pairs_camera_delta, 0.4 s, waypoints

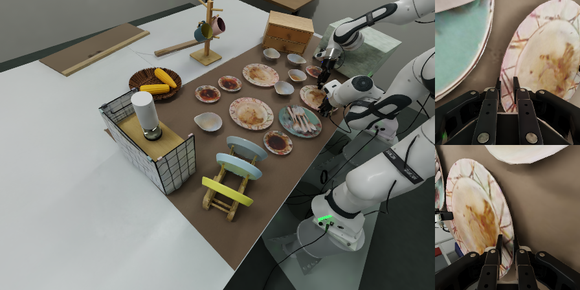R 633 -357 1214, -27 94 21, 13 -19 97, 17. L 573 -198 1088, 4 12 99, 30 -95 10, 19. Camera 723, 11 -58 -81

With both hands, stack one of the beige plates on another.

R: position x=-1 y=-3 z=-2 rotation rx=-0.2 ry=-0.1 rz=-0.3 grip=-1 | L: position x=+0 y=+0 z=+0 rotation rx=-0.1 ry=+0.1 rz=-0.2 grip=-11
